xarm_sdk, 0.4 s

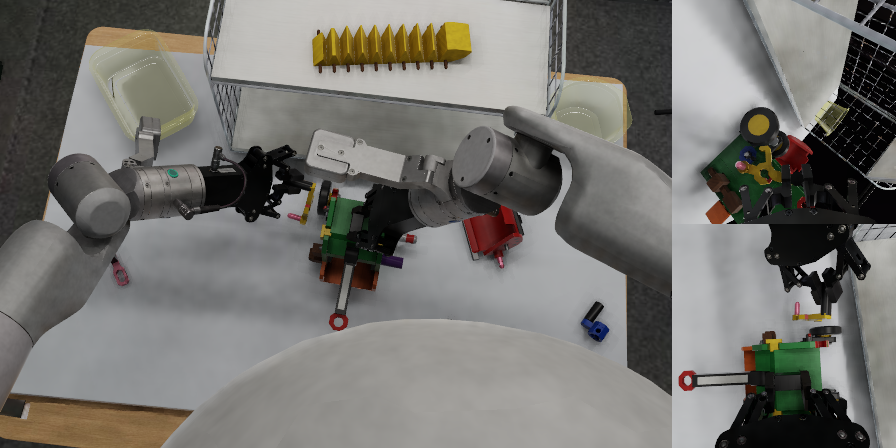R 397 37 132, 5 50 -86, 100 -8 1, 24. L 452 129 102, 37 -74 -57, 70 -18 69, 10. Camera 96 34 1021, 32 4 -95, 11 -99 0
right.set_servo_cartesian([396.7, 36.6, 132.0, 179.6, -30.2, 85.5])
right.set_gripper_position(288)
left.set_servo_cartesian([451.7, 129.5, 101.8, 129.4, 26.9, 47.0])
left.set_gripper_position(126)

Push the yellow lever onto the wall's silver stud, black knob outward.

right.set_gripper_position(114)
left.set_servo_cartesian([451.9, 120.5, 101.6, 131.0, 33.3, 53.2])
left.set_gripper_position(0)
